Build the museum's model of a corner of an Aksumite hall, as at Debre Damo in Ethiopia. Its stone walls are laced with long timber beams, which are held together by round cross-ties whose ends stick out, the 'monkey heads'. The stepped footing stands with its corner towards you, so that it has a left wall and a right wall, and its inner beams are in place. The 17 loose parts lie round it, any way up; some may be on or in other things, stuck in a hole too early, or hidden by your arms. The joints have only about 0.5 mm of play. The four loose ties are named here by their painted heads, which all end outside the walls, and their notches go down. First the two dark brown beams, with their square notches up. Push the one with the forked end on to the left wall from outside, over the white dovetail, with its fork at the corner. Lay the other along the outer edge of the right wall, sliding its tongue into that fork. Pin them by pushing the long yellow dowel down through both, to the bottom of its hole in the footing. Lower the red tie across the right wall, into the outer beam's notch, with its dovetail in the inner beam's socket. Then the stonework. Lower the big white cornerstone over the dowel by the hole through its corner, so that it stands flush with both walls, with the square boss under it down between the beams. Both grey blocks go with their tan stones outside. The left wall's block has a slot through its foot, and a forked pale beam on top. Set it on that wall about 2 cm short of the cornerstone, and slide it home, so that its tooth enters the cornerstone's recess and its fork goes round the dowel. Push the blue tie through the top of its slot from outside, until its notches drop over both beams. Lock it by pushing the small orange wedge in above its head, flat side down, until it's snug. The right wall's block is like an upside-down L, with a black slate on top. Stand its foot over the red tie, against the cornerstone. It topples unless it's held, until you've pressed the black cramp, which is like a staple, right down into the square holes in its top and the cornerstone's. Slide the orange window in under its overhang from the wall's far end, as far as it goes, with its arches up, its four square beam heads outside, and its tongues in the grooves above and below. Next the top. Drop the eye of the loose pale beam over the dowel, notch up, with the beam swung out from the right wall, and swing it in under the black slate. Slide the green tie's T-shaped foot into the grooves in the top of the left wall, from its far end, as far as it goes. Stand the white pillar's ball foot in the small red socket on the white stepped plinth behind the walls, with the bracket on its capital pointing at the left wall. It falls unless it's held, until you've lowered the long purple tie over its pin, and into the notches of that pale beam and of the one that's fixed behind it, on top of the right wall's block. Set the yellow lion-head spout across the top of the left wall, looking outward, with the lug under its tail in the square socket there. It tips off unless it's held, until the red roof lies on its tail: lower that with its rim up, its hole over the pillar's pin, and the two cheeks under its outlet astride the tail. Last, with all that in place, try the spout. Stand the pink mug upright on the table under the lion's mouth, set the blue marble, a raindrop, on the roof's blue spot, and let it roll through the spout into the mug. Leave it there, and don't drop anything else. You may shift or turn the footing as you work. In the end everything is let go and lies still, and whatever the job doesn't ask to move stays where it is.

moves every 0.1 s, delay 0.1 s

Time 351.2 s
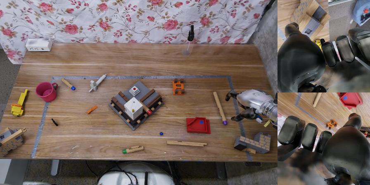C561 R594691339475597504507506400068e624656215 L343727322501600500440501580071e379672200

R504504499494498500500e500499512 L495505499
R503502501496499501500 L497505499500498500500
R502501502 L498503500
hold
hold
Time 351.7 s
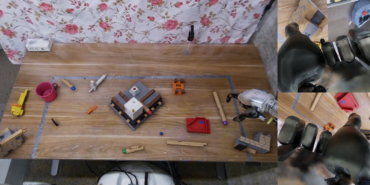C561 R596692339474597498508500400069e624655219 L342729322500600499438501579071e379673200

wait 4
L501506500
L502511500
L503512500
L501507500
L500506501
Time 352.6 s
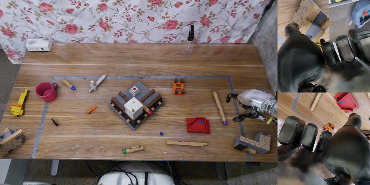C561 R596693339475597498508500400069e624655219 L342732322500600499438501579071e380673201

L500506501
L501508500
L500507500
L500508500
L500505500
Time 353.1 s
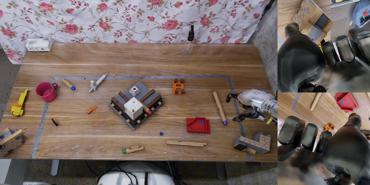C561 R595693339474597498508500400069e624655219 L342736322500600499438500579071e380674201

L500502500
hold
hold
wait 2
L500500500500500501460
L500500500500500501460
